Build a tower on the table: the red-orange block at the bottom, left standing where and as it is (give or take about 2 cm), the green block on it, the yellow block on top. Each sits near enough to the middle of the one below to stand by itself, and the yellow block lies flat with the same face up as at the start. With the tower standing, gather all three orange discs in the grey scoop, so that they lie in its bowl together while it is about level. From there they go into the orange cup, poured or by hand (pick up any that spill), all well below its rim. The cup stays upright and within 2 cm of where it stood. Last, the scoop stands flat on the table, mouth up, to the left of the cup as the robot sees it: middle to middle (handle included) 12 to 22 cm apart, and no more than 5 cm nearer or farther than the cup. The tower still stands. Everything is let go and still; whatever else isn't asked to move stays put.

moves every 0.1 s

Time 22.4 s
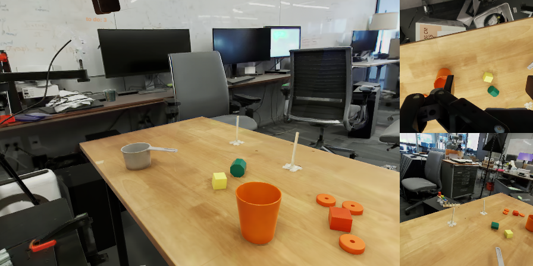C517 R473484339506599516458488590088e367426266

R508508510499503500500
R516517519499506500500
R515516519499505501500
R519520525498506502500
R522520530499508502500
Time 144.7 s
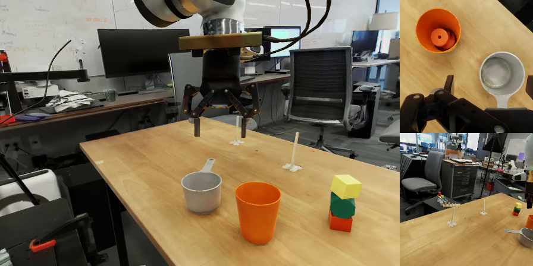C517 R510538366493594466402500520089e443411314

hold
hold
hold
hold
hold
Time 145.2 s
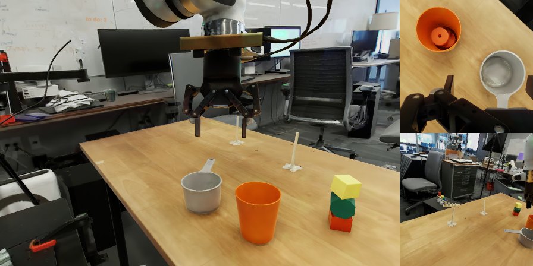C517 R510538366493594467402500520089e444411314

done
